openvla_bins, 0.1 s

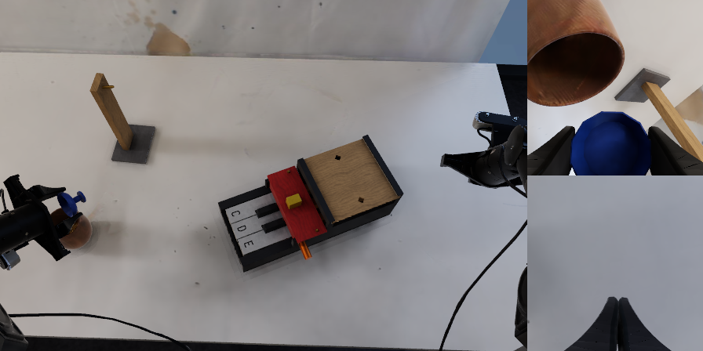R 408 2 835, 9 19 98, 97 22 -13, 0. L -375 57 818, 29 -25 92, -53 -85 -7, 50. Camera 875, 0 -46 -89

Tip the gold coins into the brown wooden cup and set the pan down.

128 128 128 128 128 128 0 129 127 127 128 120 141 114
